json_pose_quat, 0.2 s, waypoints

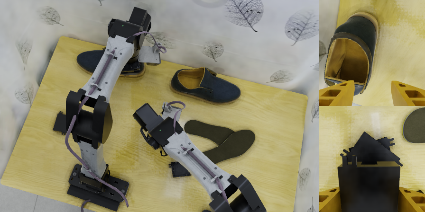R 212 63 87, 21 0 -98, 5 -100 1, 52. L 398 256 143, 8 16 -98, -89 -42 -14, 38. Camera 29 23 1051, 27 9 -96, 32 -95 0
{"right": {"position": [0.212, 0.063, 0.087], "rotation": [0.002, 0.994, 0.024, 0.105], "gripper": 0.052}, "left": {"position": [0.398, 0.256, 0.143], "rotation": [0.090, -0.843, 0.530, 0.007], "gripper": 0.038}}

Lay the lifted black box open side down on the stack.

{"right": {"position": [0.212, 0.064, 0.088], "rotation": [0.007, 0.994, 0.022, 0.103], "gripper": 0.013}, "left": {"position": [0.399, 0.261, 0.141], "rotation": [0.091, -0.842, 0.531, 0.013]}}
